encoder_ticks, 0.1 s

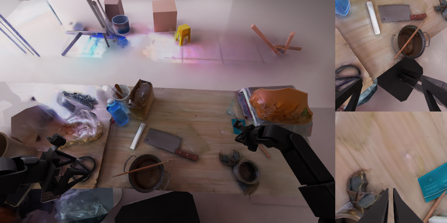R joints -40 88 45 -85 -85 46 63, 462 -502 93, 26 24 -94, 67 -74 -1, 7. L joints 99 -56 -75 117 120 19 -75, 475 147 261, 6 -53 -84, -71 -62 34, 92. Torso joints 140. Base. Camera 353 -121 745, 46 -12 -88, -24 -97 1
1591,3053,2556,1084,1083,2576,2768,7,3170,1413,1189,3374,3415,2267,1190,92,140,0,0,2048

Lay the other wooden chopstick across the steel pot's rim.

1594,3053,2559,1133,1104,2577,2764,6,3170,1413,1189,3374,3415,2267,1190,91,140,0,0,2048
